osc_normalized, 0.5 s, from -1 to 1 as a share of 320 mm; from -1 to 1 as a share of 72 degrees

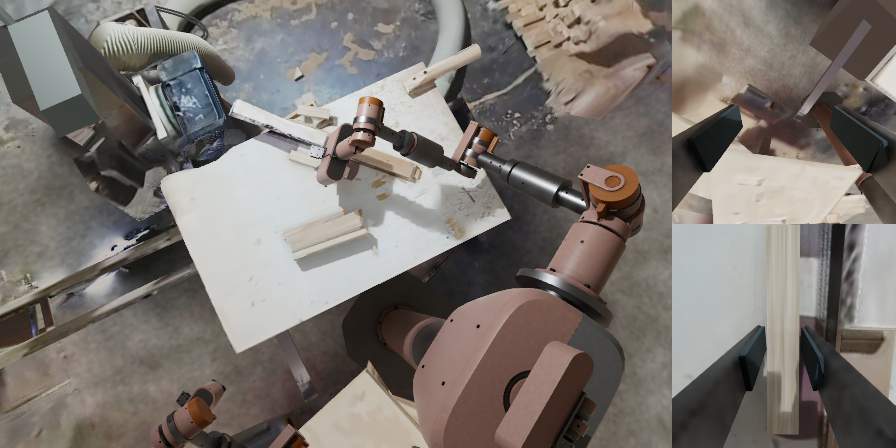R 562 -233 82, 33 10 -94, 28 -96 -1, 30. L 442 419 133, -2 1 -100, -1 -100 -1, 78. Camera 339 37 1275, 8 -13 -99, -83 -56 0

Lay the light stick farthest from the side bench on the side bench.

[-0.002, 0.001, 0.062, 0.002, 0.002, 0.001, -0.01, 0.000, 0.000, 0.000, 0.000, 0.000, 0.000, -1.00]
